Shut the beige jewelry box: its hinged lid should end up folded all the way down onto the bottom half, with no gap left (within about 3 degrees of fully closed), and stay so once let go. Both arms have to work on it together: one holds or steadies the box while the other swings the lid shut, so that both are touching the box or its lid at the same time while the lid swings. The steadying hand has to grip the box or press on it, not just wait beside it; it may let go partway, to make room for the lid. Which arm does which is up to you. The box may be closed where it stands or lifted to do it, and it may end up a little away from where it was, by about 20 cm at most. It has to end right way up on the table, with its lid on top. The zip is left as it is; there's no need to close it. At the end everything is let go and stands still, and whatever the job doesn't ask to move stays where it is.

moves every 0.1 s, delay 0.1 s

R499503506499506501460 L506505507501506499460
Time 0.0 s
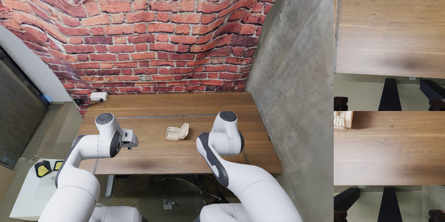C552 R556712355500600499600500501071e558625241 L430710356499600503600501503071e434625239

R497507512498511502460 L512510513502511498460
R495512521497518503460 L521519522502518497460
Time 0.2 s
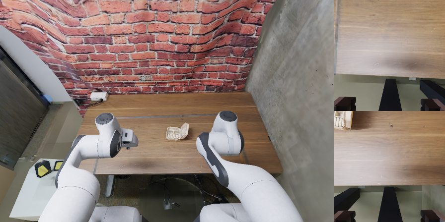C552 R555712356499600499600501496030e558625242 L431709358499600505600501497030e433625239

R493517529496522504460 L529527527502521496460
R494518528495519503481 L526529525500518496481
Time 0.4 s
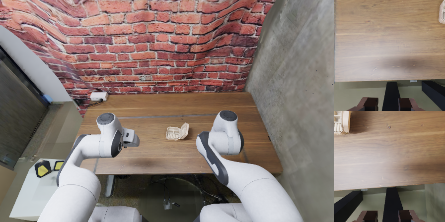C552 R555713358497600500599503488000e558624244 L433711360501600508599500489000e432624242

R494521531494520504500 L527532527500519495500
R493522533494521504500 L527532530500520495500
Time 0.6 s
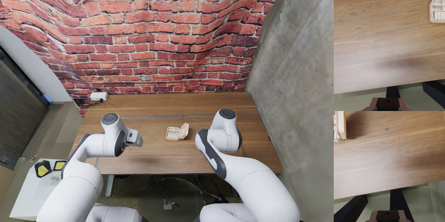C552 R553716362495600498597504477000e557622251 L438716364503600509597499477000e431622248

R494519529494518504500 L523525527500518496500
R494520530494519504500 L525526530500519496500
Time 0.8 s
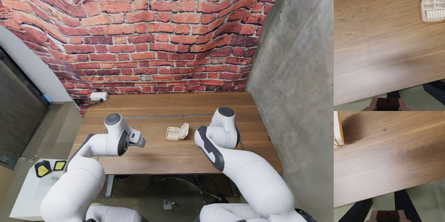C552 R552718366493600496595505468000e557620257 L441719368506599510595497468000e430621254

R493520532494521504500 L527527532500520496500
R494518528495519503500 L524524528500517496500
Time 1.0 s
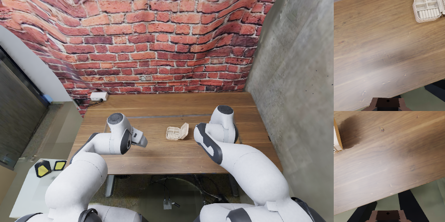C552 R552719368492600495592506461000e557620261 L444721371508599510592497461000e430620258

R494519530495520503500 L525527530500518496500
R493521531495521504500 L527529532500520496500
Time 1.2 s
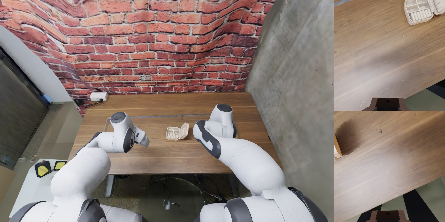C552 R551722373490599494587506450000e556619268 L448724375511599511587495451000e430619266

R494518527496519504500 L523526529500518497500
R494520529496520504500 L525528531501519497500
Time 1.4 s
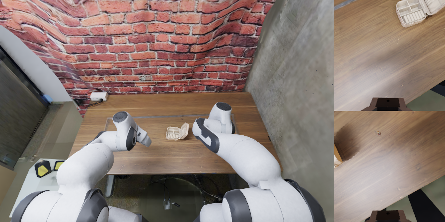C552 R550724375488599494583507444000e556619271 L450727378514599511583495444000e431619270

R493521530495521504500 L526530532501520497500
R494519527496518503500 L523527528501517497500
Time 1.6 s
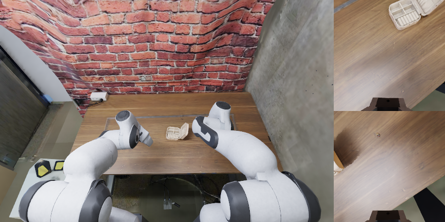C552 R549726378486599494577507437000e556619276 L454730381516598511577494436000e432619276

R493521529495519504500 L524529530501518497500
R492522531495521504500 L526531532502520497500
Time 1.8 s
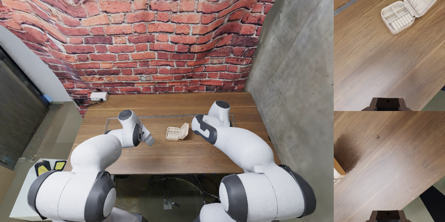C552 R548728382484599494571507430000e556619281 L457733385519598510571494430000e434620282

R493520527496519504500 L522527529502517497500
R493522529495520504500 L524530531502518498500
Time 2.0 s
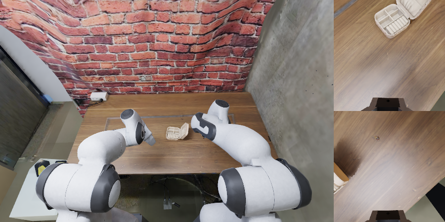C552 R547730385482598494564507423000e557620285 L460736389522597510563494423000e436621288

R493523530495521504500 L526532532502520497500
R494520526496519504500 L523529528502517498500
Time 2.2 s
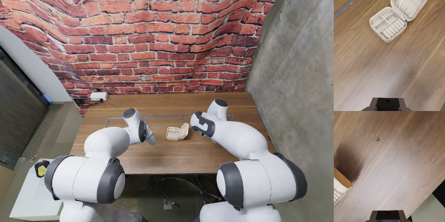C552 R546732388480598494556506418000e557620289 L463739392524597509556494417000e438622293

R494522528496520504500 L526531530502519497500
R493523529496521505500 L529533531502520497500
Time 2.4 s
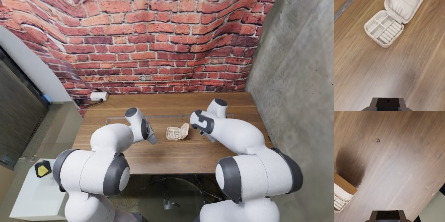C552 R545735392477597495546506411000e557622294 L467743397526596508546495411000e440624300

R494521526496519504500 L526529528502517497500
R493522528496520504500 L527532529502518497500
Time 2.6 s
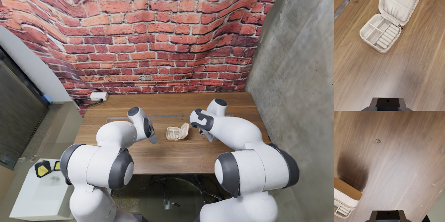C552 R545737395476597495539506408000e557622297 L470745399527596507539496408000e442626304

R493524530495521504500 L527534531502520496500
R493521526496518504500 L522530528502517496500
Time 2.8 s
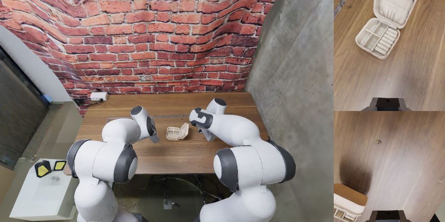C552 R544739399473596496528504404000e557624302 L474750404529595506527497404000e444630310

R492524528496519504500 L523532529502518496500
R492525529496521505500 L524533530501519496500
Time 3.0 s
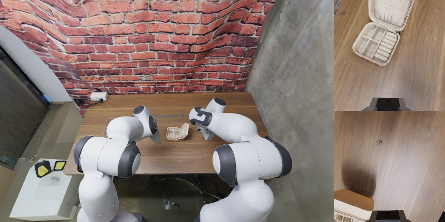C552 R543741401472596497522503403000e557625305 L476753406530595505521499402000e445632314

R492523525496519504500 L522529526501517496500
R492522524496518504500 L522529525500516495500
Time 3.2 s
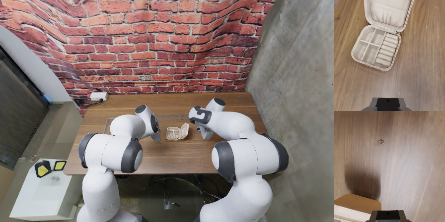C552 R542744405470595498510502401000e557627309 L479757411532595504510500400000e446636319

R492521522497516503500 L520527523500515495500
R492518521497515503500 L519524521500514495500
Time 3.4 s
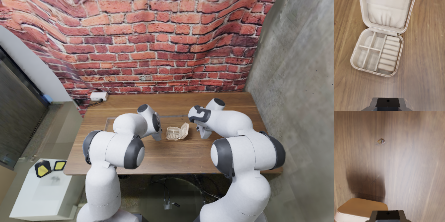C552 R542747408469595499503500400000e557629312 L482760414533594502502501400000e447639323

R492517518498513503500 L517521518500512496500
R493515516498511503500 L514519515499510496500
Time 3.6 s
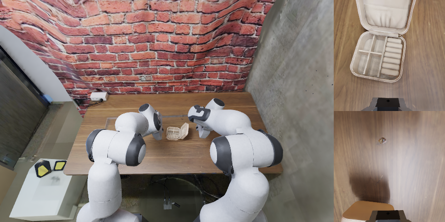C552 R541748409468595500498500400000e557630314 L483762415534594501498502400000e447641325

R494513514498509502500 L512516512499508497500e493518521
R494512512498507502500 L510514510499507497500e491516519
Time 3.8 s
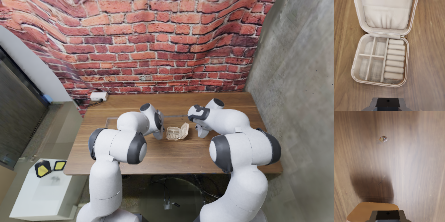C552 R541749411467594501494499400000e557630315 L485763417535594500494503400000e447643327

R494511511499506502500 L508513509499506498500
R494511511499506501500 L506513509499506498500
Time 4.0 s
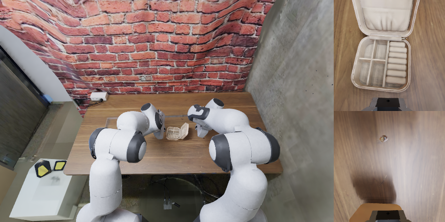C552 R541750412467594501492498400000e557631316 L486764418537593500492503400000e446644329

R494511510499506501500 L506513509499506499500
R494511509499505501500 L506513508499505499500
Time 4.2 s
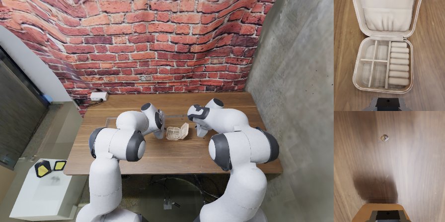C552 R541750413467594502490498401000e557632317 L487765419537593499490504401000e446646330

R494510508499504501500 L505511506499504499500e491512513
R495509507499503501500 L503510504498503500500e491510511
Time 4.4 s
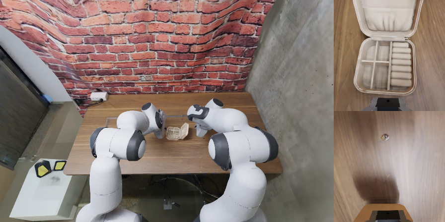C552 R540751413467594502489498401000e557632318 L488766420537593499488504401000e445646331

R496508506499503501500 L501508503
R496507505499503501500 L500507503
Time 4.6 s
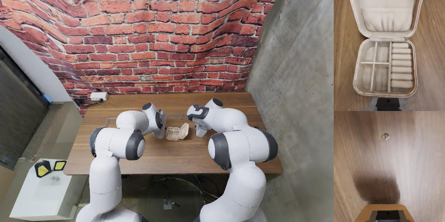C552 R540751413467594502488498401000e557632318 L488766420537593498487504401000e444647332

R496506504 L501507502
R496506504 L503506502
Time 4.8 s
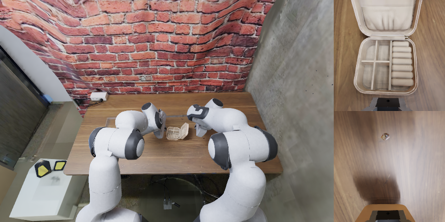C552 R540751413467594502488498401000e557632318 L487766420537593498487504401000e444647332

R496506504 L503506502
R496506504 L502505502
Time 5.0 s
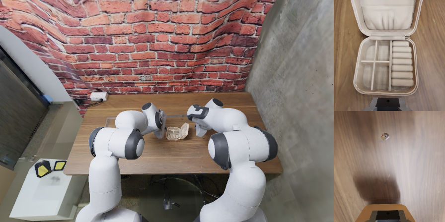C552 R540751413467594502488498401000e557632318 L488767420537593498487503401000e444647332

R496506504 L501505501
R496506504 L501504501
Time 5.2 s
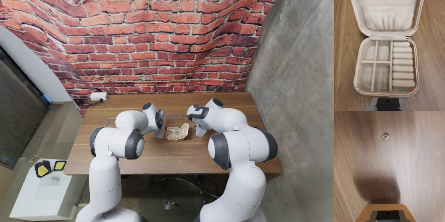C552 R540752414466594502487497401000e557633319 L488767420537593498487503401000e444648333

R498505503 L501504501
R499504502 L501503500
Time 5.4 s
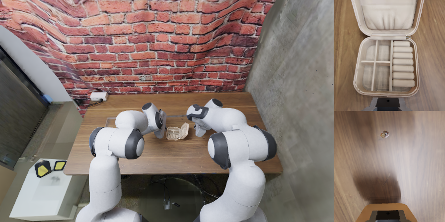C552 R539752414466594502486497401000e557633319 L488767421537593498487503401000e444648333

L501503500
L501502500
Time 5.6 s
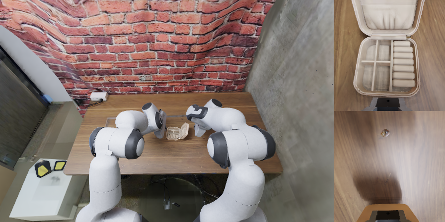C552 R539753414466594502486497401000e557634320 L488767421537593498487503401000e444648333

R501498500 L500502500
R501498500 L500502500
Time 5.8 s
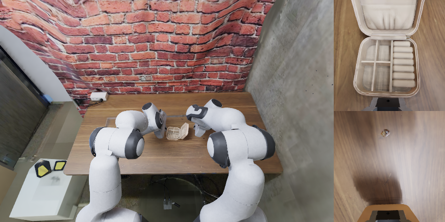C552 R539753415466594502486497401000e557634320 L488767421537593498487503401000e444648333

R501498500 L500502500
R501498499 L501502500
R501498499 L501502500
R501498499 L501502500
R501498499 L500502500
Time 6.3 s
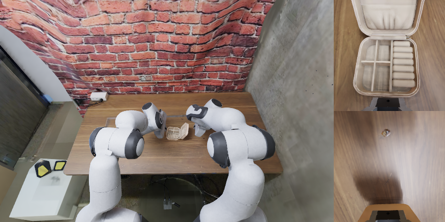C552 R539753415466594502486497401000e557634320 L488768421537593497487502401000e444648333

R501499499 L500502500
R501499498
R501499498
R501499498
R497506499 L505507500
R493514500 L508512500500501500500
R487523502 L509520500
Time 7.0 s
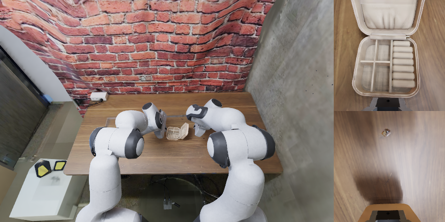C552 R538754415466594502486497401000e556634321 L488769420537593496486502401000e444649334

R483530503 L508526501
R481531504 L505526502e495517514
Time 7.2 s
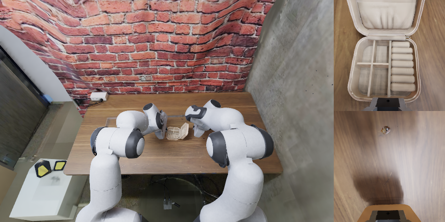C552 R536758414466594502486497401000e555636323 L490773420537593495486500401000e444651336

R481529505 L503523504e493516513
R483520506 L502518504
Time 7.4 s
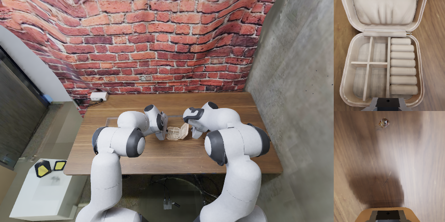C552 R533763415466594502486497401000e554638326 L491776420537593495485500401000e443654337

R485512506 L500513504
R500500500 L500500500500500500500
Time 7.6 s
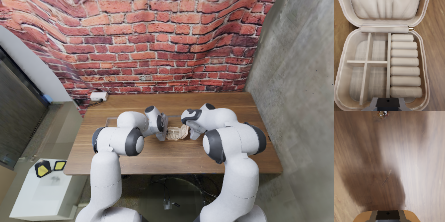C552 R531765415466594501486496401000e554639327 L491776420538593495485500401000e442654338

R500500500 L500500500
R502499499
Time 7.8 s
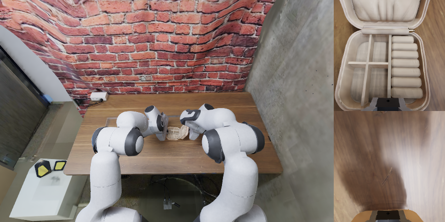C552 R531765415466594501486496401000e554639327 L491776420538592495485500401000e442654338

R502499499
R502499499
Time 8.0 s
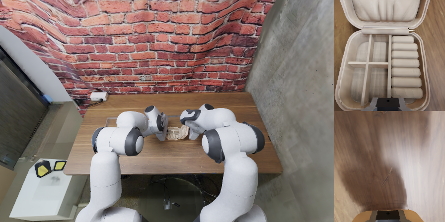C552 R531765415466594502486497401000e554639327 L491776420538592495485500401000e442654338

R500497500 L499503500
R498496501 L499506500
R496495502 L499508500
R493494502 L499510500
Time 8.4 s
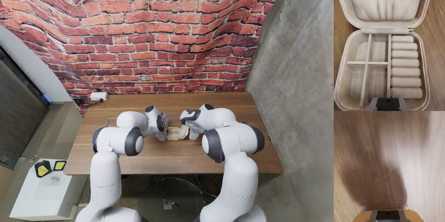C552 R531765416466594502486497401000e554639327 L491777420538592494485500401000e442654338

R489491502 L499510500e494507506
R486488502500500502500 L499511500e493508507
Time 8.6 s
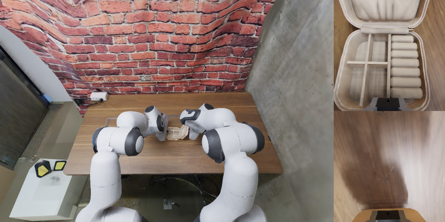C552 R530764416466594502486497401000e554639327 L491777420537593494485500401000e442655338

R482484502 L499511500
R479481502500500503500 L499511500
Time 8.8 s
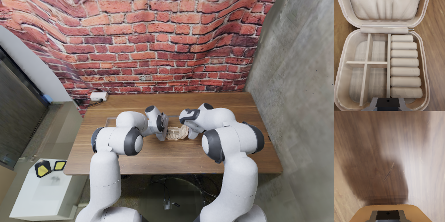C552 R528764417465594503486497401000e553639327 L491777420537593494485500401000e441655339

R474480502500500504500 L499511500
R470479501500500504500 L500511500
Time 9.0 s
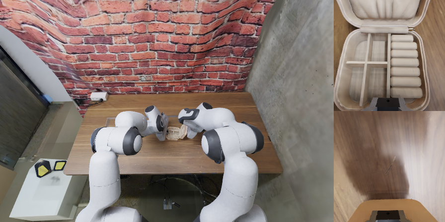C552 R525762418464593503485498401000e553639327 L491777420537593494485500401000e440655339

R467482501500500504500 L500511500
R464485501499499504500 L500511500
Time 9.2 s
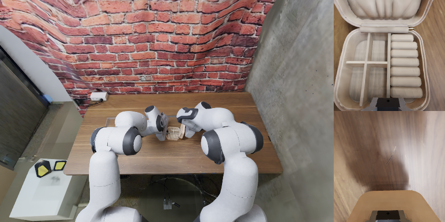C552 R521760418463593504485498401000e552639327 L491777420537593494485500401000e440655339

R464491501499499505500 L500511500e493508506
R465495502499499505500 L500511500e493508506
